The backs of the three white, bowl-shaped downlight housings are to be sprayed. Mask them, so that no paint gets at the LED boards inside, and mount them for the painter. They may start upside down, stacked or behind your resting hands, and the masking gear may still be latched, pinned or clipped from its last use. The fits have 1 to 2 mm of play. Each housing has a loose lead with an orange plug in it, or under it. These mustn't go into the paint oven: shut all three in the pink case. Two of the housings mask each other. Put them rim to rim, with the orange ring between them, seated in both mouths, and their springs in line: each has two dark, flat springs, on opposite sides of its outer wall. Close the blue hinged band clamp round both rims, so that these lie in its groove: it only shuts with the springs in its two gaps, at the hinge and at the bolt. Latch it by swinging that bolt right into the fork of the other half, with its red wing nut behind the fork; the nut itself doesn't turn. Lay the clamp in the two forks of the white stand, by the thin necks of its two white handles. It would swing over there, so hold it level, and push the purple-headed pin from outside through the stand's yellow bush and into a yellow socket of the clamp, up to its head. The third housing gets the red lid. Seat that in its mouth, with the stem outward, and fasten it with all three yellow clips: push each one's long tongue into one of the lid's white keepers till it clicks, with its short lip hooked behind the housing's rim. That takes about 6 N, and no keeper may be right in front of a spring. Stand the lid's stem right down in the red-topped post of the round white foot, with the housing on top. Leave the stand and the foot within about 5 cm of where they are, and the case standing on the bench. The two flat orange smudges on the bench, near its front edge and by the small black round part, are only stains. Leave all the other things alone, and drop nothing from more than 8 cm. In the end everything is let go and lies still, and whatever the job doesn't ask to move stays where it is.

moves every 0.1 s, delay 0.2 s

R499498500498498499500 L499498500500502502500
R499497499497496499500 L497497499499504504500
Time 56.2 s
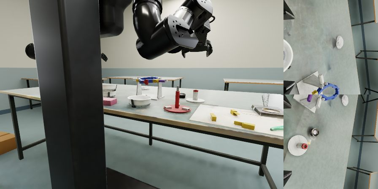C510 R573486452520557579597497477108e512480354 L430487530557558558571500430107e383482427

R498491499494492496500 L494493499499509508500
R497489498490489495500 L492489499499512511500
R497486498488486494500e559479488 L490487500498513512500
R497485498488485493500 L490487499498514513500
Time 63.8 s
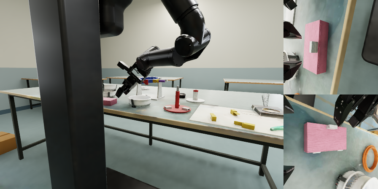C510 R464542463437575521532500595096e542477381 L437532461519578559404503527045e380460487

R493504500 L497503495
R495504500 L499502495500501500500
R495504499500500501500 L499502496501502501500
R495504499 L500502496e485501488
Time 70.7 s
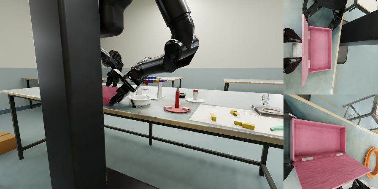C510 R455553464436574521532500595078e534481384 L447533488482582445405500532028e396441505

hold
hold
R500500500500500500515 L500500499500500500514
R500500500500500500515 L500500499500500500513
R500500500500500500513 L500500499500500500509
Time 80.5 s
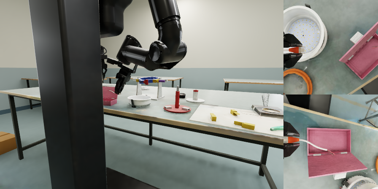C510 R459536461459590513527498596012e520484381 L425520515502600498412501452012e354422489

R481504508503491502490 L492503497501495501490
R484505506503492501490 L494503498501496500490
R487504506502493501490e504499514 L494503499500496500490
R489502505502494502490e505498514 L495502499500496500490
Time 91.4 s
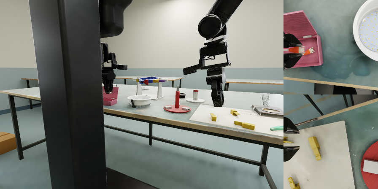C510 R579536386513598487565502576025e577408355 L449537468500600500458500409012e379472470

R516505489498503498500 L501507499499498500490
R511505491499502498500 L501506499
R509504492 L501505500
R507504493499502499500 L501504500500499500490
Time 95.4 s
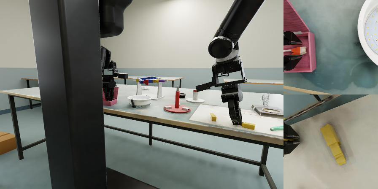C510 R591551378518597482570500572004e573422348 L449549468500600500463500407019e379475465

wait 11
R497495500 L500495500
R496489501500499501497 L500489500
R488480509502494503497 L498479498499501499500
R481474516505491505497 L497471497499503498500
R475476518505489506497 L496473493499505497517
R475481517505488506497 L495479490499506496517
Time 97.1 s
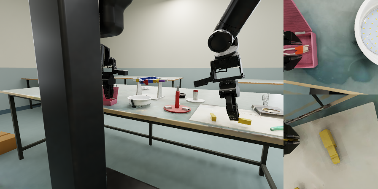C510 R586545382515598488565499576004e575415352 L449541467502600499461500408019e378473467

R476486515505490505497 L494484490498506496512
R478485516505490505497 L493484489498506496500
R475485519505489506497 L493483489498507495500
R478486518505490505497 L494485490498506495500
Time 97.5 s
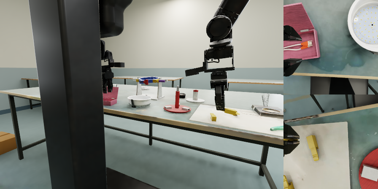C510 R576538389508600497553498585004e578404357 L448533463508600496454500411035e372469469

R478485518505490505497 L494484491498506496500
R476484519506489505497 L494481491498507495500
R478485518505490504497 L495483492498506496500e485481510
R477486517505490505497 L495482494498505496500e487480514
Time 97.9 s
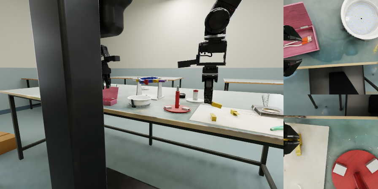C510 R565532398499600507538494592004e578398361 L446525459516598492444502417035e364463470

R476484520506489506497 L497479496498507495500
R479485519506490505497 L497480497499507495500
R479485519506490504497 L498481499499506495500
R476484521506489505497 L499480499498506495500e488473515
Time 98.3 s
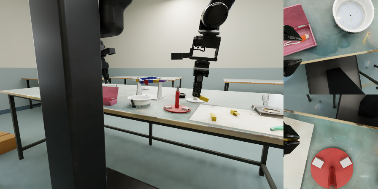C510 R555527405490598514525489596004e578394363 L445518456522597487437504423035e358454473

R478485520505490505497 L499480502499505496500e491472517
R479485519505490505497 L501478506500506495500
R476484521506489505497 L502479505499507495500
R478485519506490505497 L502481508500506495500
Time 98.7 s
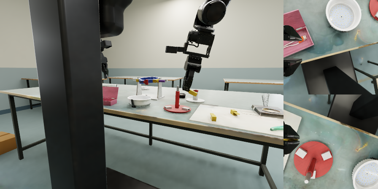C510 R547522411481596518514484598004e578392364 L445511455526595482431505428035e354446477

R478485519506490505497 L503481508499506495500e492466513
R476484521506489505497 L503480510499506495500e493462514
R477485520506490505497 L504481515501506495500
R477486520506490505497 L504482514501506495500
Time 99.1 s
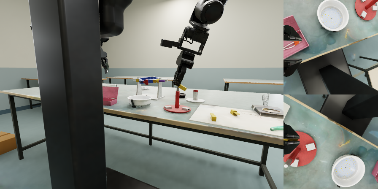C510 R537515419470593523501477597004e578392364 L446503456531592476425508434035e350434480

R475485520506489505497 L505482515500506495500
R477486519506491505497 L505484515500505496500
R477486519506491505497 L505485517500505496500
R475485520506489506497 L505484516499506495500
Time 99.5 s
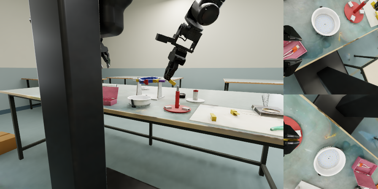C510 R526509428459588525488467594004e578397363 L449495460536589471419514442035e347423481

R477486519506490505497 L505486517500505496500
R478486520506491505497e494553472 L505486516500505496500
R475484520506490506497e506506521 L506485516499506495500
R478485522507493507497 L505487517499505496500
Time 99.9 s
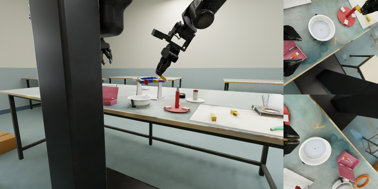C510 R518504433450583524476461589004e579402364 L451489464539586466416518449035e347419481

R477489514504487503497 L506487517499505496500
R474488515505488505497 L508486517499506495500
R476488516505489505497 L508487517499506495500
R476488517505490505497 L507487517499506495500
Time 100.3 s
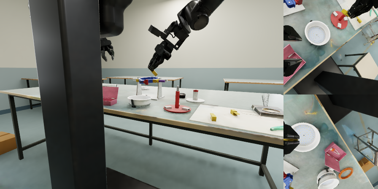C510 R508497442440576525470449581004e581401375 L454484470541582460413522456035e347419482

R475486519505489505497 L508486517498506495500
R477487517505490505497 L508488517498505496500
R476487518505490505497 L509488517499505495500
R474486519506489505497 L509487518499506495500e510507510
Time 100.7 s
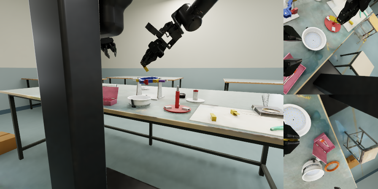C510 R497491450430568520463440571004e580399392 L457478476543577453411528465035e350422485

R476487518506489505497 L508488517499505495500e510506510
R476487517505490505497 L508489517499505495500
R474486519506489505497 L508489517498506495500
R475486518506490505497 L509489517498506495500
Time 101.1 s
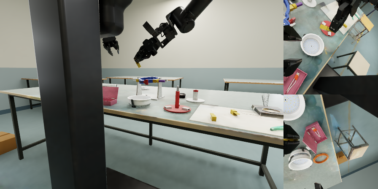C510 R487486457422561515458432560004e577398405 L460474482544573448410534472035e354427488

R476487518506490505497 L510490516498506495500
R476487518505490505497 L510491515498505496500
R479488517505491504497 L509493513499504496500
R486492511504494503497e493507515 L510501503500503497500
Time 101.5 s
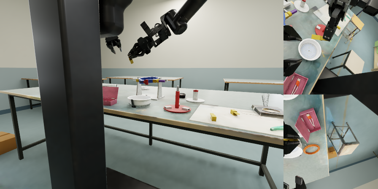C510 R478480465416554508456424548004e573399416 L464470487544569442410539479035e360432491

R491496507502496502497e496506508 L511508496
R493497505501497501497 L510510493499501499500
R494497504 L507508494
R496498503 L504506496e503500503
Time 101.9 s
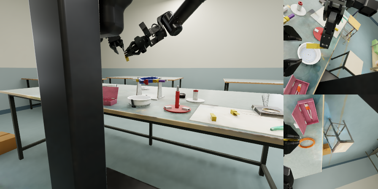C510 R474478467415552505455422543004e571400421 L468472486544567441411541481035e363436493

R498499502 L503505497
L502505497
L502504497
L502504497
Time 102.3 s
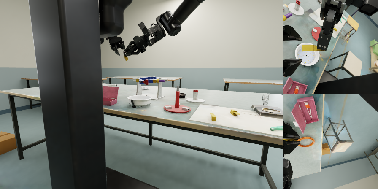C510 R474478468415552505455422543004e570400422 L470474484544567441411541481035e364437493

L502504497
L502505496
L502504497
L501503498
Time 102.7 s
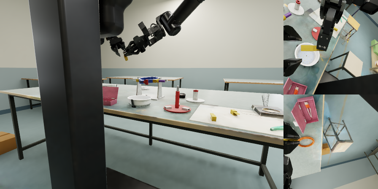C510 R474478468415552504455422543004e570400422 L470476483544567441411541481035e365437494

hold
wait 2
L501503498
L503504496
L506508492500501499500
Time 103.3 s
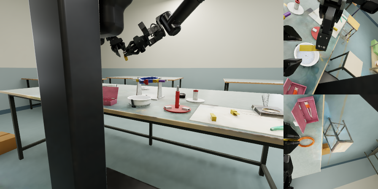C510 R474478468415552505455422543004e570400422 L471476483544567441411541481035e365438494

L508511490
L506509491
L505507493
L505506494
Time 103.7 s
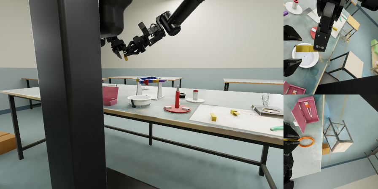C510 R474478468415552505455422543004e570400422 L473480480544567440411542481035e367440494

L504506494
L503505496
L503504496
L503503497
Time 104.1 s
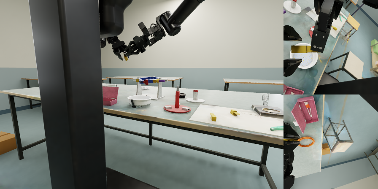C510 R474478468415552505455422543004e570400422 L475482478544567440411542482035e368441494

L502503497
L502504497499500499500
L502504497
L501503498
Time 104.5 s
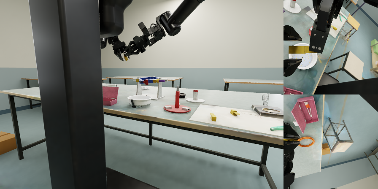C510 R474478468415552505455422543004e570400422 L476483476545566440412543481035e369443493

L501501500500500500465
L500500500500500501465
L500500500500500501476
L499500501500500500486
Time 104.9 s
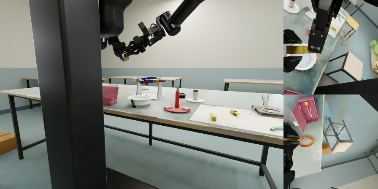C510 R474478468415552504455422543004e570400422 L477484476545566440412543481016e369443493

L500500501500500500486
L500500500500500500486
hold
hold
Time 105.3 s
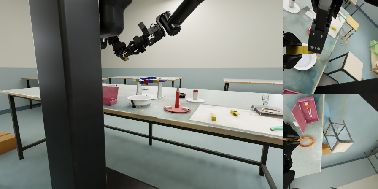C510 R474478468415552504455422543004e570400422 L477484476545566440411543481015e369443493

hold
hold
R500500500501500501521
R500500500501500501521
R500500499500500500517
R500500499500499500505
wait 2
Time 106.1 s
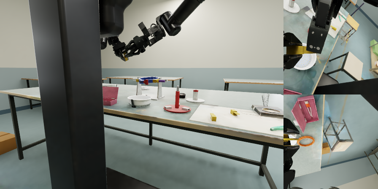C510 R474477468414551505455421542023e570401422 L477484476544566440411542481015e369443493

hold
R505498499
R509495499
R522492499499502499500
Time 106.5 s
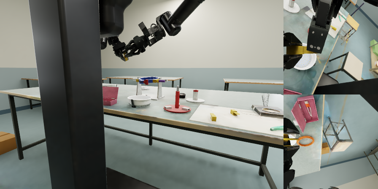C510 R474477467414551504455421542023e571400421 L477484476545566440411542481016e369443493

R532491496497503499500
R536499494494506500521 L499501501500499501490
R535508491492508501521 L498503501
R530511489492508501515 L498504501501498502490
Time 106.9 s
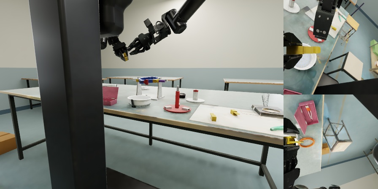C510 R486475465414551505458423549034e574399414 L477484476545566440411542481016e369443493

R529512488492508501500 L497508501501496504490
R530514487491508501500 L496511500501494505490
R532516487491509500500 L495512500501494505490
R531516486490509501500 L494513500501493506490
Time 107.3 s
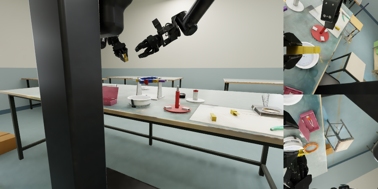C510 R496479461414550508464428560043e578401406 L476486477545569444411539476016e367442493

R531516486490510501500 L493514500501492506490
R531516487490510501500 L493514499501493506490
R531516485490509501500 L493514500502493506490
R531517485490509501500 L494514500502493506490
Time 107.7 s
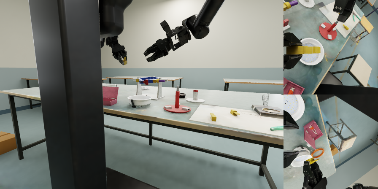C510 R508485455414550513474437573043e580404399 L474491478545574450411532467016e365441492

R531517485490509501500e504510481 L493514499501493507490
R531516485490509501500e503510482 L494514499501493507490
R531516486490509501500 L494514500501493506490
R530516485491509501500 L494514500501493506490
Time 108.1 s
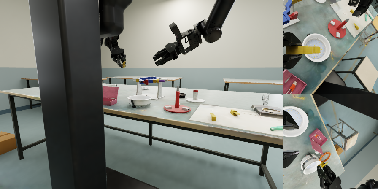C510 R522492449415550517486449585043e581407392 L472497479543580458413525457016e363440490

R530517485491509501500 L493514500501492506490
R531517484490509501500 L494514499501492506490
R530517485490509501500 L493514499501493506490
R531517484490509501500 L494513499501493506490e502500502
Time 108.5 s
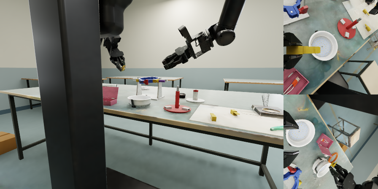C510 R534497444417551521498459591043e582410388 L469502480541585465417519448016e363440490

R531517483489509501500 L495513499501493506490e503501503
R530518483489509501500 L495512500502493506490
R529518483490508501500 L496512500502493506490
R530518483490508501500 L496513499501493506490
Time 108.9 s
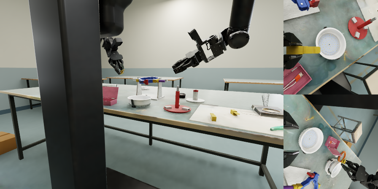C510 R545502439418552524510471595043e582413388 L467507481537588471421514440016e363441490

R530517483490508501500e499515493 L495513499501493506490
R530518482489508501500e499516490 L495513498501493506490
R530517484490510501500 L495513498501493506490
R528517484490509501500 L495513498501493506490
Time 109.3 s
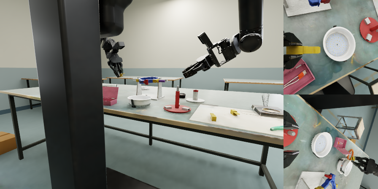C510 R557509433420554526521485597043e581419387 L465512482532592478427509432016e366444490

R521522485490508501500 L494516499501491507490
R513527487490508501500 L493519499502490508490
R497524494494504501500e497514497 L494516498501492507490
R487518500e498508498 L496511497500495505490
